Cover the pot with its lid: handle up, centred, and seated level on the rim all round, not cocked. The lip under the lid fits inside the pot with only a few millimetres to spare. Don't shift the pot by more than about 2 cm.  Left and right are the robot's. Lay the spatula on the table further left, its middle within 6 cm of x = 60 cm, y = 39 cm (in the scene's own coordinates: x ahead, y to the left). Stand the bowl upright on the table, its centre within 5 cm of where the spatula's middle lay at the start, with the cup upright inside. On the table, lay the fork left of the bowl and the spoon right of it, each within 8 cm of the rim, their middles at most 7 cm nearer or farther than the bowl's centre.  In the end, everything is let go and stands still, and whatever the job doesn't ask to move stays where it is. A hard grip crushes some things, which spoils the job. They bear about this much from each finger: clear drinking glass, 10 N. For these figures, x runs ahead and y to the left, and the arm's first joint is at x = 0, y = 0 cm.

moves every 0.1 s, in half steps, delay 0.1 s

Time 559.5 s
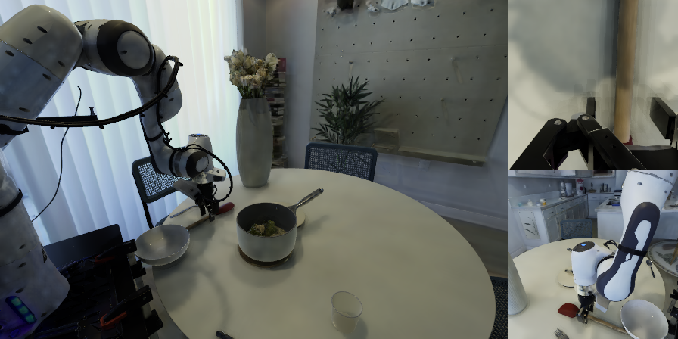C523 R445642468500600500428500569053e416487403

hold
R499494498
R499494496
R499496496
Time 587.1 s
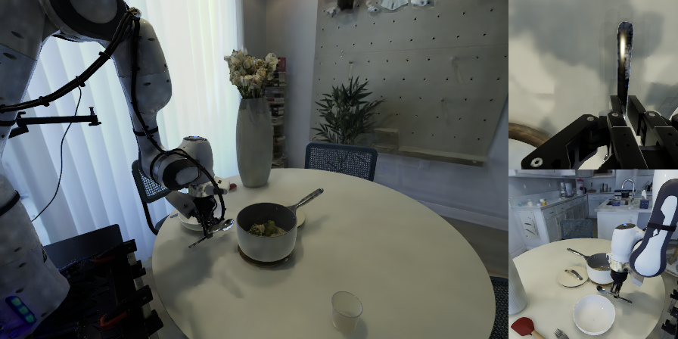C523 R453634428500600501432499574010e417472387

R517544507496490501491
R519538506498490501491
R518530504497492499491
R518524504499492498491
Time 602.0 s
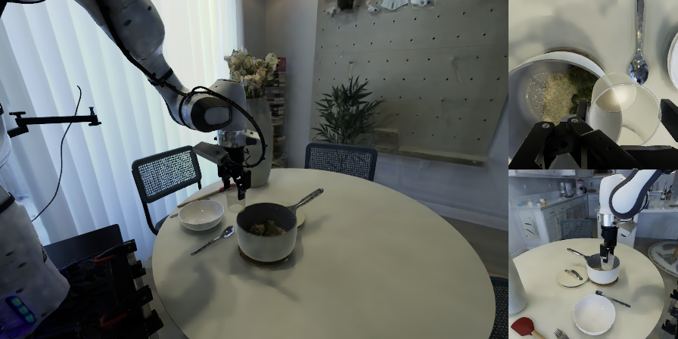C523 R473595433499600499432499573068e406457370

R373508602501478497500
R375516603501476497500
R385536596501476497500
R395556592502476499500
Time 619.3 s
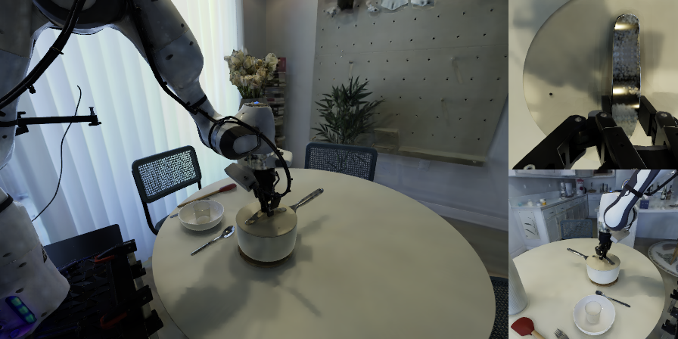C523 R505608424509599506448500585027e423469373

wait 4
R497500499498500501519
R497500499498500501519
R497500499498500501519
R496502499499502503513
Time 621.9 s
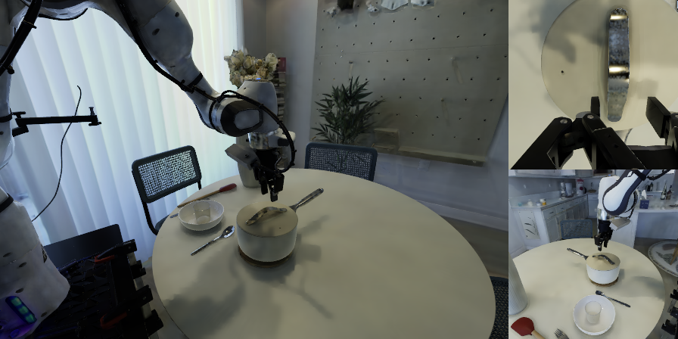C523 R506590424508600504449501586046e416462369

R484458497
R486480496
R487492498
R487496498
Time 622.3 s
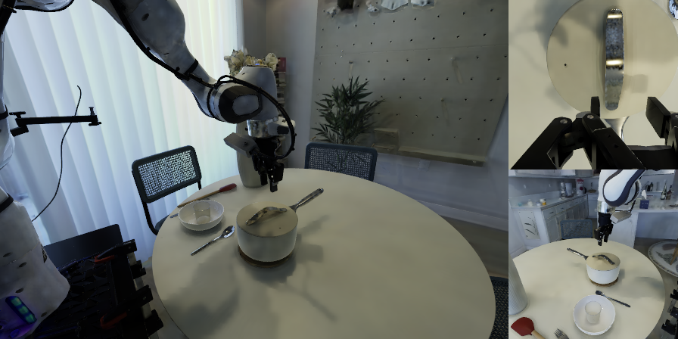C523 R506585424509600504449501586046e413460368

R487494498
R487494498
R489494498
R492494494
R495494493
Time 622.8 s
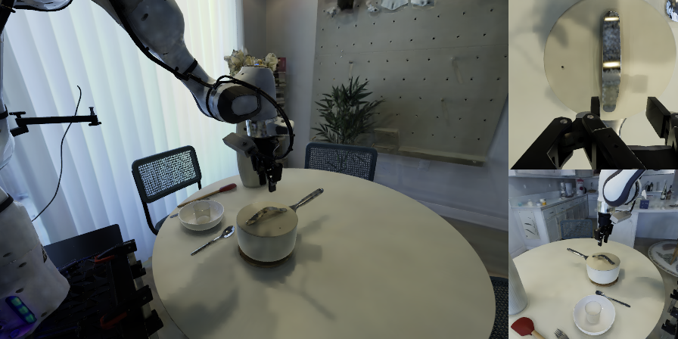C523 R504585425508600504449500586046e413460368

R498496494
R501498496
hold
hold
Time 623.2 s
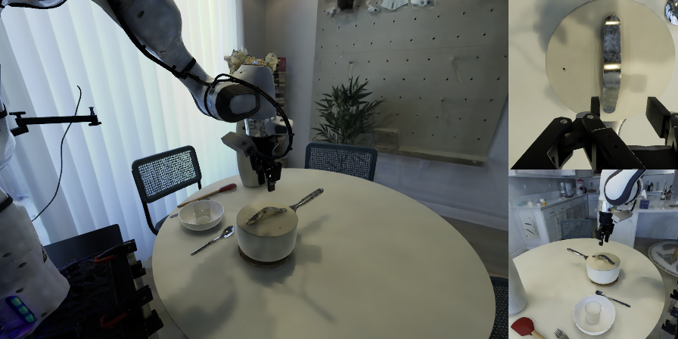C523 R504584424508600505448500586046e412459367

R503502503
R503502503
R503502503
R503502503
R503502503
R503502503
R503502503
R503502503
R503502503
R503502503
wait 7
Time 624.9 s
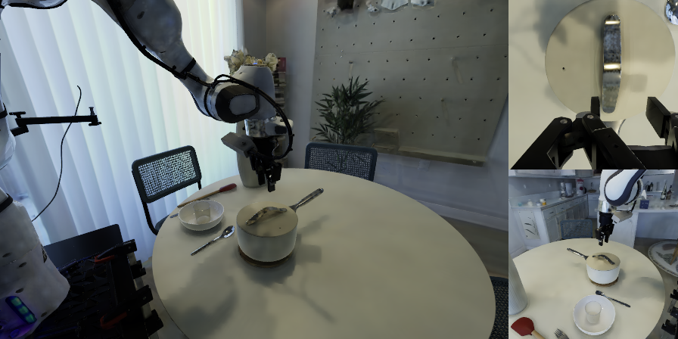C523 R504585424508600505448500586046e412459367

done
